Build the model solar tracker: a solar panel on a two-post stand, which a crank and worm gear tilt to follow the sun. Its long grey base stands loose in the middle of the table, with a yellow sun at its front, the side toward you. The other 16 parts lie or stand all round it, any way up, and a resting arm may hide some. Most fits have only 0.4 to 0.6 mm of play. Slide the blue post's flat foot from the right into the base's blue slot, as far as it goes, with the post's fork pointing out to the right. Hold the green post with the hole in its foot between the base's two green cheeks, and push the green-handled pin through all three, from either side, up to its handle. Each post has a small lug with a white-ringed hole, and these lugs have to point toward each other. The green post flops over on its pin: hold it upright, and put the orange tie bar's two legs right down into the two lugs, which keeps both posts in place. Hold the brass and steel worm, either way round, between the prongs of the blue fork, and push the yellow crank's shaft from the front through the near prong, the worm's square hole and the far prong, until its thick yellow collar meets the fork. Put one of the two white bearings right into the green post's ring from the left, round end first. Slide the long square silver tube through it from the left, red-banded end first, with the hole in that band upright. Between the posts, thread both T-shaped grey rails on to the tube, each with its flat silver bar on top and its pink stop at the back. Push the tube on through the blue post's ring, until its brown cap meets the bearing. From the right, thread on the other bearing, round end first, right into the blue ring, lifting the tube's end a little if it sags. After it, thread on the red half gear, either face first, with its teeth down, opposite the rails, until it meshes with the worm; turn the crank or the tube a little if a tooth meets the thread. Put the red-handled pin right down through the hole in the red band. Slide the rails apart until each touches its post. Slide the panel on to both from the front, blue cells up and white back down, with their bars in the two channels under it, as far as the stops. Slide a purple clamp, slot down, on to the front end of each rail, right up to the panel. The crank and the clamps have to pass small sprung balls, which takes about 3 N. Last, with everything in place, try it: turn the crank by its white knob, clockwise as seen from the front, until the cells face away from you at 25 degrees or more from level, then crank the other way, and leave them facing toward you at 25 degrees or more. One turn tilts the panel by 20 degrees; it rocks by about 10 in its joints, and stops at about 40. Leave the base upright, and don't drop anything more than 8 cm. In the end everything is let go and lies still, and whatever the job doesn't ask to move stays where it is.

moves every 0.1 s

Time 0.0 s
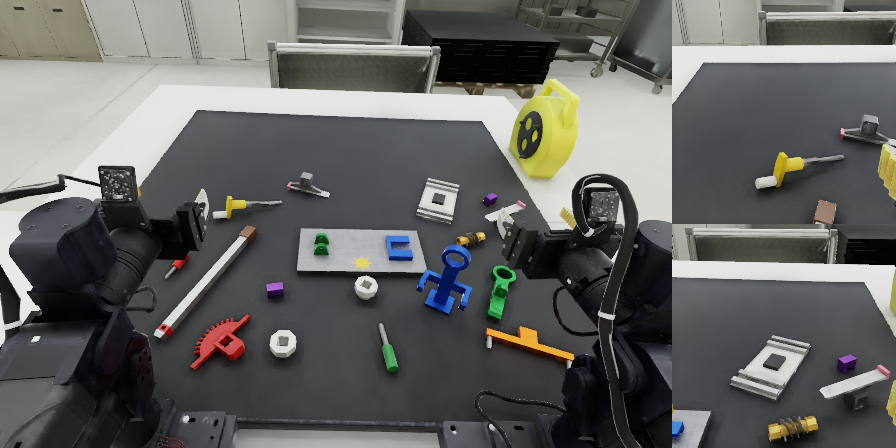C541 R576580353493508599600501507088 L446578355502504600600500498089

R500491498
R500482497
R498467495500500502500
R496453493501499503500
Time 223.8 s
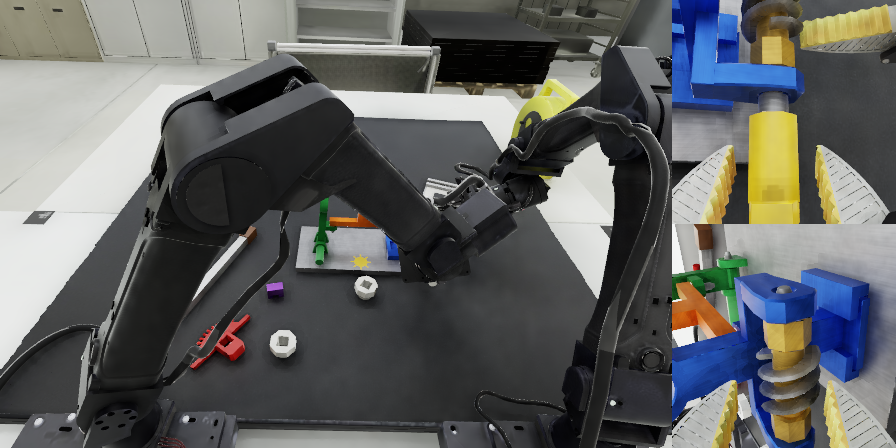C541 R549610379413549500549587493035 L548616363518571568597476499034

R525490504505500499500 L500495498
R513496503506499499500 L498488491
R504500500503498499500 L496483486
R502500500 L496481485
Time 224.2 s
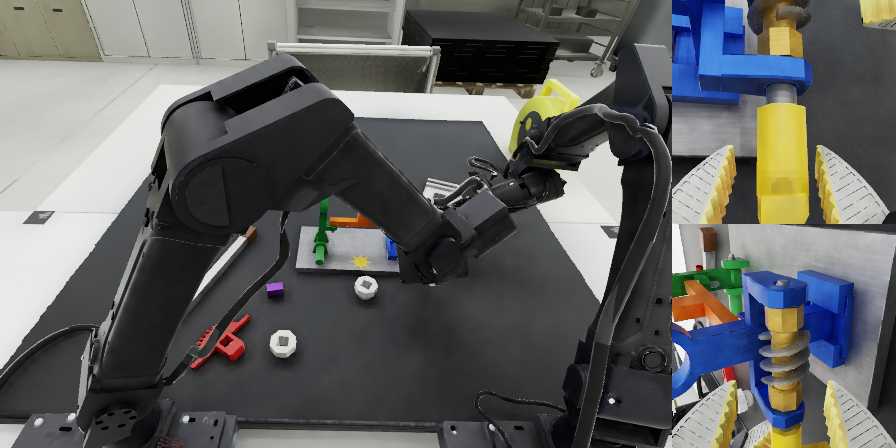C541 R554608379413549502549587497035 L547617362517572567598478499034

R503501501 L497476484503498497500
R502500500 L496471485504498496500
R502500500 L494471485504497496500
L491474487503497498500
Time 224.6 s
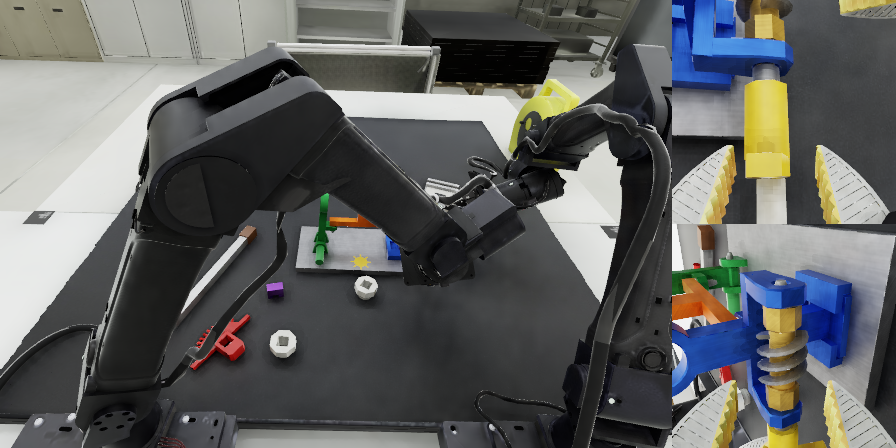C541 R554609379413549501549587498035 L548614359519572567597476498034

L491478488503497498500
L491478489504497498500
L491478488504497498500
L491478488504497499500
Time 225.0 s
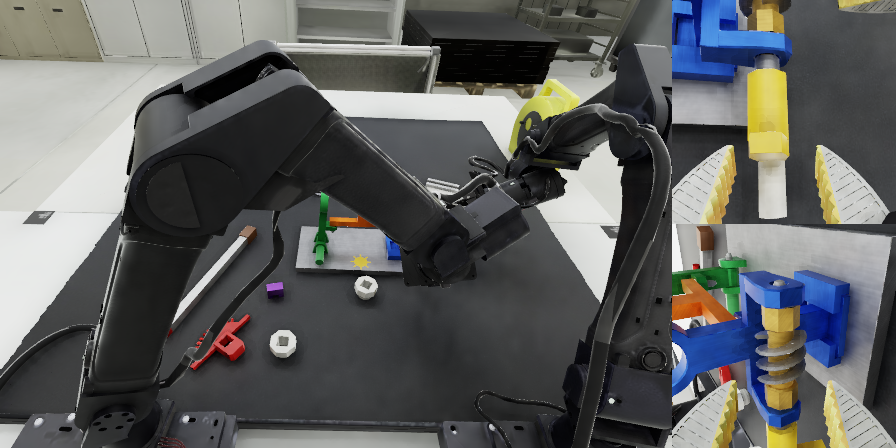C541 R554609380413550501549587498035 L547612357519572567597477497034

L491480491504496498500
L492482493504496498500
L492483494504496498500
L492484494504497498500
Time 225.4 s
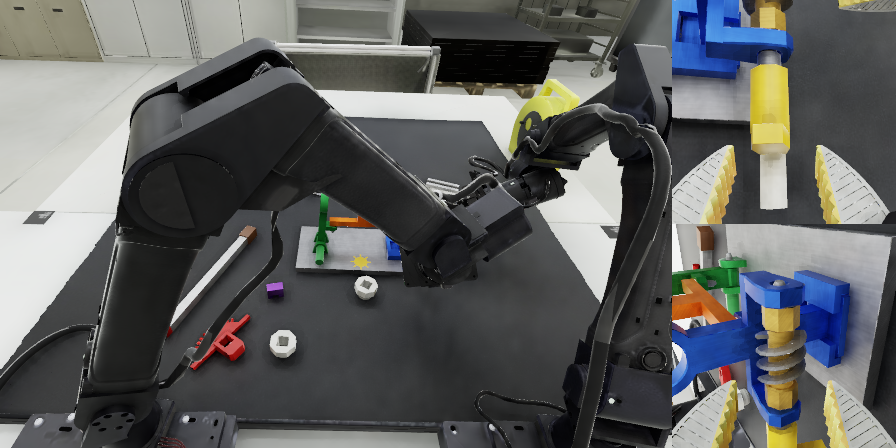C541 R554609380413550501549587498035 L547611356519572567597476498034

L493484495504497498500
L493484495504497499500
L495485497503498498500
L496491499
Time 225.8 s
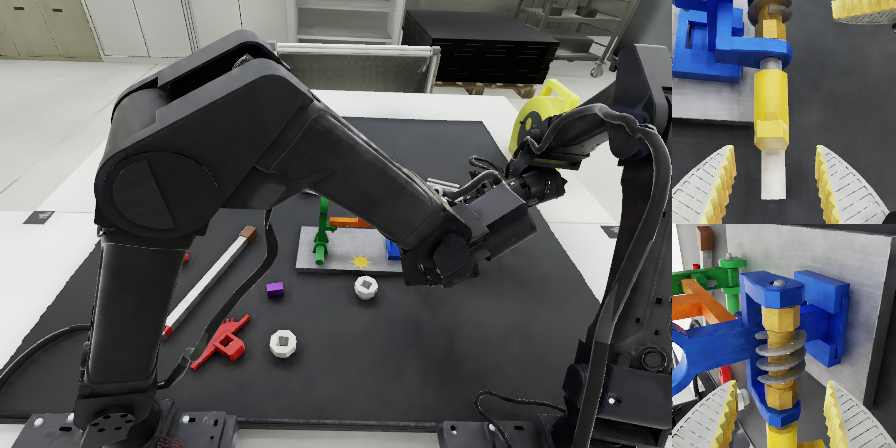C541 R554609380413550501549587498035 L546607355519570569597475499034

L497498500
L499501499
hold
hold
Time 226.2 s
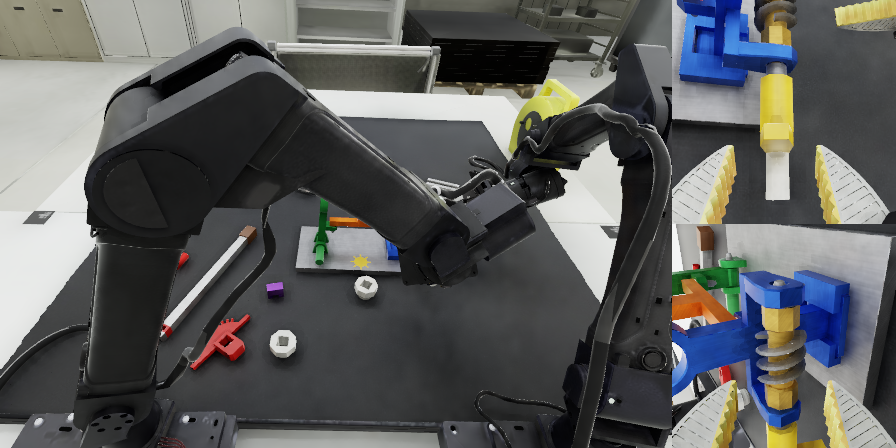C541 R554609380413550501549587498035 L545607355518569570597475500034

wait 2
L504504493503501500500
L507507487507501500500
L510510488512502499500
L509514494516502500500
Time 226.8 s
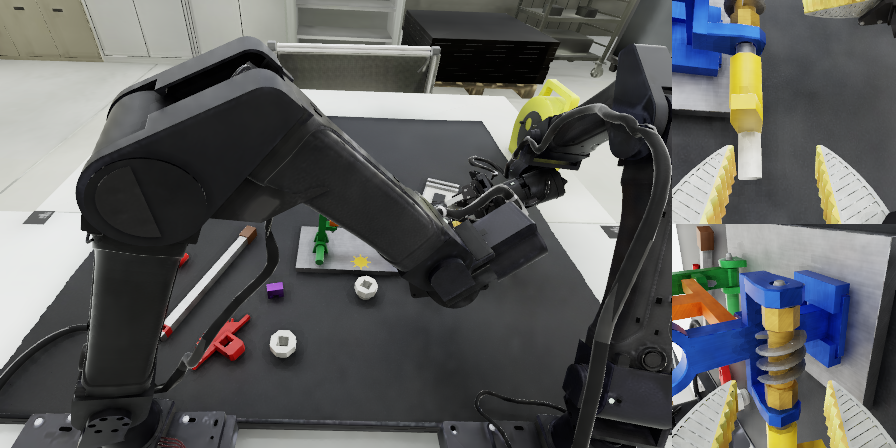C541 R554609380413550501549587498035 L549606351525562575595468495034

L503520500517500503466
L498526502518500508466
L495524503517499509490
L493520504516499509500
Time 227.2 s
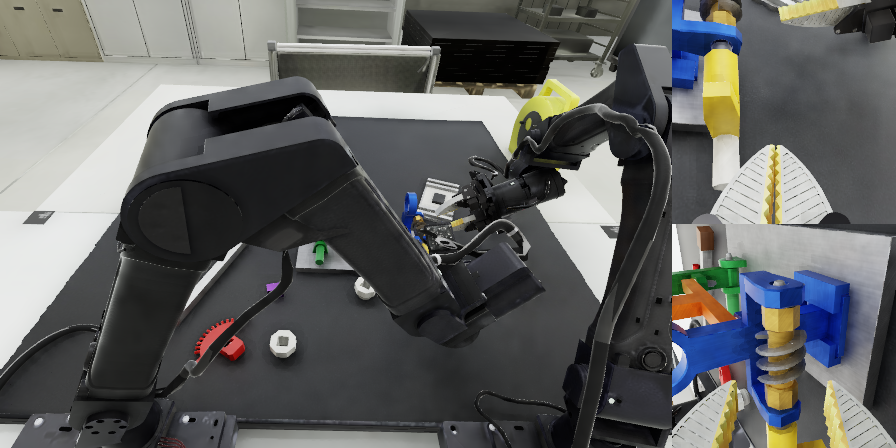C541 R554609380413550501549587498034 L552609351527546585593466489000

L491517505514498509500
L490517505513498509500
L489518506512497509500
L488518506511497510500
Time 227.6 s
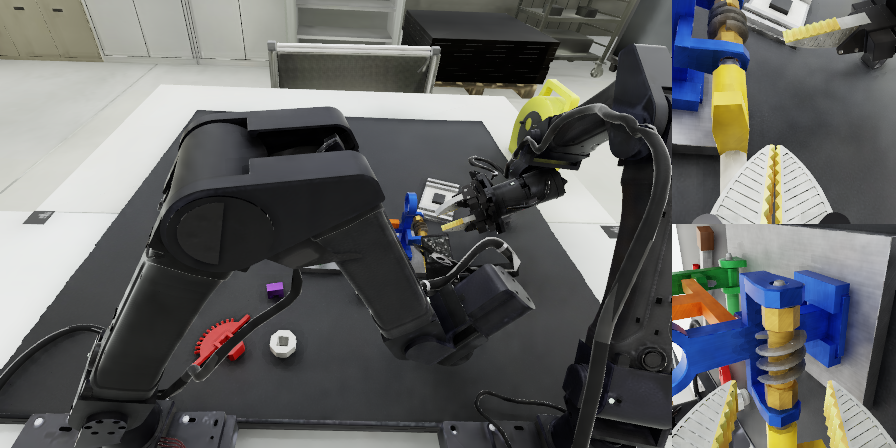C541 R554609380413550501549587498034 L551610352525534591594467487000

L489517505508498510500
L491515505505498509500
L493514507504499508500
L493514509504499507500
